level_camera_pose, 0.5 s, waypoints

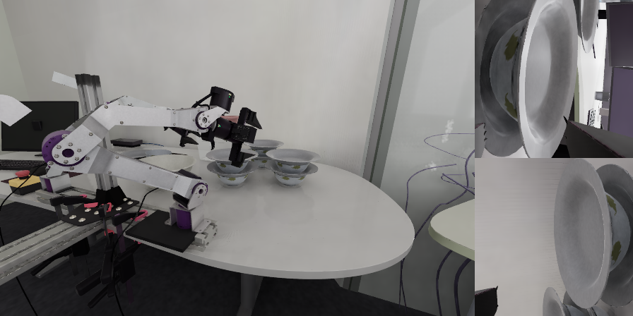R 61 117 636, 68 35 64, -25 94 -24, 89. L -196 164 938, 80 40 -44, 35 -92 -19, 39. Camera 348, 0 27 96, 100 0 0
R515529409568535564475594476089 L451541485580540456535408481039

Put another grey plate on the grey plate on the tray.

L458542482577536448531407480040
